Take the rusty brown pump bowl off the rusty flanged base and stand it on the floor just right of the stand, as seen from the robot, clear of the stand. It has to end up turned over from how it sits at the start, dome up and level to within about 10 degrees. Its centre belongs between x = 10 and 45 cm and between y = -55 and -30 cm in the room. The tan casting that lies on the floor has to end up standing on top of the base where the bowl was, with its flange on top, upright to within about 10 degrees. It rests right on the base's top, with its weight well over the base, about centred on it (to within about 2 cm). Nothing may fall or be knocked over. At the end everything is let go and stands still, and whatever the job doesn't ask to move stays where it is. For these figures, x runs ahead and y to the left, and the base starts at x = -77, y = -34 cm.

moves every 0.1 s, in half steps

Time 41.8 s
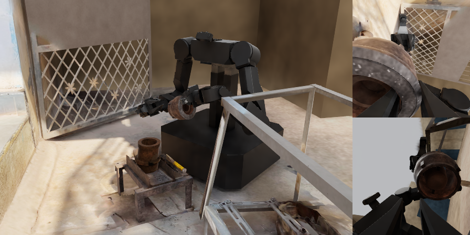C520 R481625662563451439537587468025e495649758 L506613640431527567476404514026e603637614

R541458468497496506500e516514467 L503460500494502514490
R534464472497496506500e516512467 L503460500492502515490
R524460476493500504500 L503460500492502515490
R508474485495500507500 L503460500494502514490
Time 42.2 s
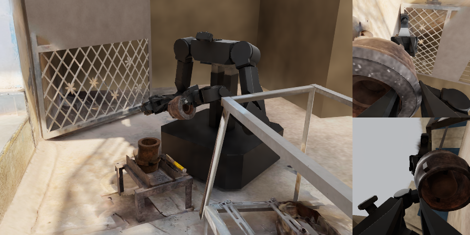C520 R488620657564452440537588469025e499651753 L506613640431527567476404514026e603637614

R505482493497498506500 L503460500494502514490
R499488496 L503460500492502515490
R499488496497500506500 L503460500492502515490
R499490496497500506500 L503460500492502515490
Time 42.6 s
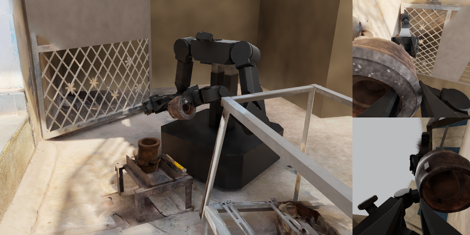C520 R489619657564452441537588469025e499651753 L506613640431527567476404514026e603637614

R499490496 L504460499494502514490
R499490496 L503460500494502514490
R499490496 L503460500494502514490
R499490496 L503460500492502515490
R497492497 L503460500492502515490
L503460500494502514490
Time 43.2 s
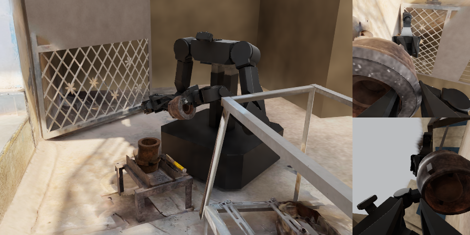C520 R489618656565452441536588468025e498651752 L506613640431527567476404514026e603637614

L503460500492502512490
L503460500494502514490
L503458500492502515490
L503458500492502515490
R509510489503498497500 L503458500492502515490
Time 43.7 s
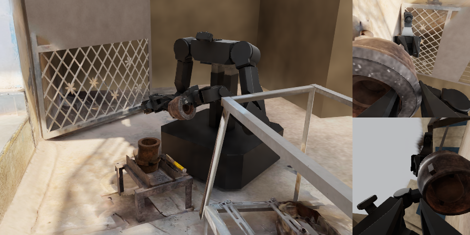C520 R489618656565452441536588468025e498651752 L506613640431528567475404514026e603637614

R516520479503498494500 L503458500492502515490
R524520473502498490500 L503458500492502515490
R525518469503498489500 L503460500494502514490
R525506471502498493500 L504472502495502510490
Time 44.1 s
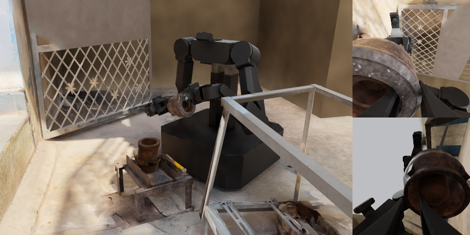C520 R494620652565451442539587470025e500652749 L506609640430526567480403517026e602636613

R519496477 L503490503
R511494485 L501494501
R510494488 L501494501
R512492486e518506484 L501494501
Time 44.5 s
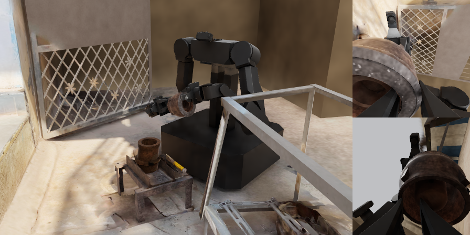C520 R495620649564451441539587471025e501653747 L506609640430526567480403517026e602636612

R516490485e521506481 L503494503
R516486488 L501494507
R517486489 L500496511
R522484488 L498498513
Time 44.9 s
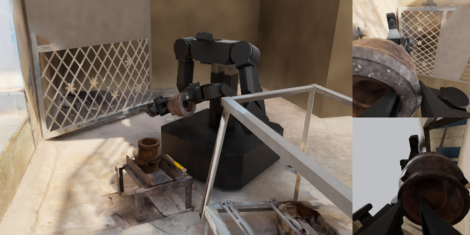C520 R496619647563452439539587471025e503653745 L507608639429526566480404517026e603636612

R526482487 L498498513
R528480486 L498498515
R527480488496496498476 L498498515
R529480490496494498476 L498498518501506501490
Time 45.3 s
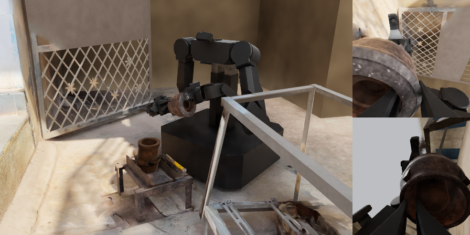C520 R495618647562452439539587471012e503653745 L507608638429527565480404518026e603636612

R526484493496494498489e513504482 L496498520500506503490
R511486498 L497494511
R497496500 L497494508
L498496507
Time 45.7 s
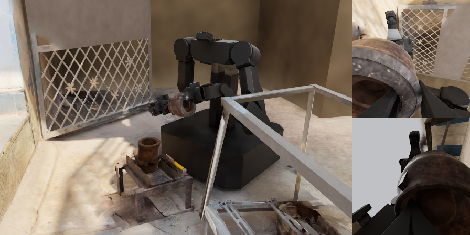C520 R500617646564451442540587471000e505654743 L507609639430527567480404518026e603636612

L498496507
L497496508
L498496507
L498496507
L498496507
L498496507
L498496507
L498496507
L498496507
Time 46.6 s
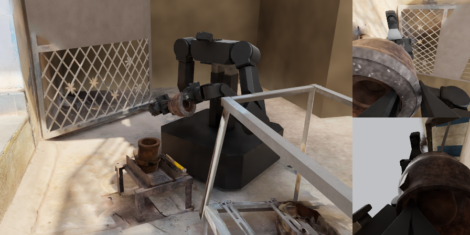C520 R499616646564450441540587471000e505654743 L507608640430526567481404518026e603636612

L497496506
L497498506
hold
hold
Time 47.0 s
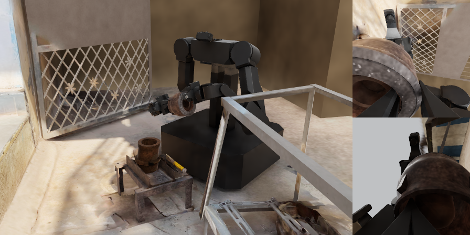C520 R499616646564450441540587471000e505654743 L507608640431526567481403518026e603636612

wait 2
R488512511500500500514
R476520522500500500506
R479522516
R478526515
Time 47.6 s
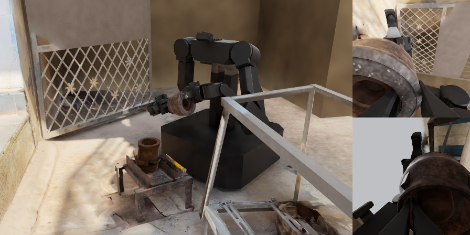C520 R497616648564449443540586469002e505654743 L507608641431526567482403518026e602636612

R477528519506500500506
R475530520507500499507
R478528517506500497505
R487524512
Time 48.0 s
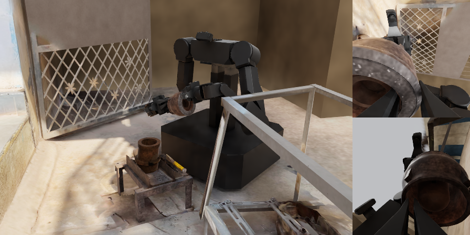C520 R494618650564449443540586469007e503653745 L507608641431526567482403518026e602636612

R488520511506500497517
R487514515504500499517
R485512516506500500510
R485510516
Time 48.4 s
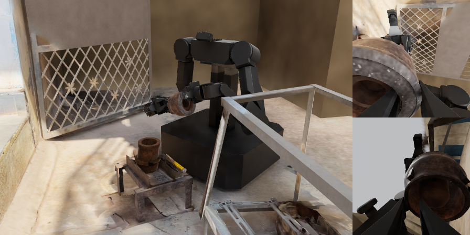C520 R492618652564449443541586469023e502653746 L507608641431526567482403518026e602636612

R488508516
R492508512
R497508508
R498510507
R498510507
R498510507
R498510507
